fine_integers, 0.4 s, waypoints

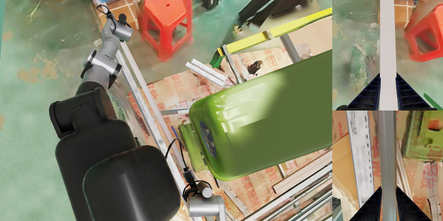R 216 -180 77, 0 14 -99, 100 4 1, 28. L 176 735 -17, -1 47 -88, 100 4 2, 28. Camera 156 15 1157, 8 18 -98, 92 -40 0
21634,-18045,7688,-21120,-21939,-1510,2815,17567,73471,-1738,-19024,-19956,-4905,2816

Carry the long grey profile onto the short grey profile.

21532,-18156,7449,-21123,-21939,-1508,4240,17562,73324,-1910,-19082,-19988,-4854,4574
